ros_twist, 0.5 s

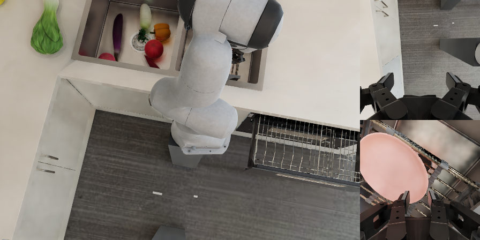R -93 -597 240, 29 -17 -94, -48 83 -29, 32. L 334 242 534, 1 -1 -100, -100 2 -1, 85. Camera -6 -7 1498, 4 -21 -98, -98 -18 0

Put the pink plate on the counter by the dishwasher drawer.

right_twist: {linear: {x: -0.032, y: 0.014, z: -0.004}, angular: {x: -0.06, y: -0.01, z: -0.06}}
right_gripper: {position: 0.032}
left_twist: {linear: {x: 0.000, y: 0.000, z: 0.000}, angular: {x: 0.00, y: 0.00, z: 0.00}}
left_gripper: {position: 0.085}
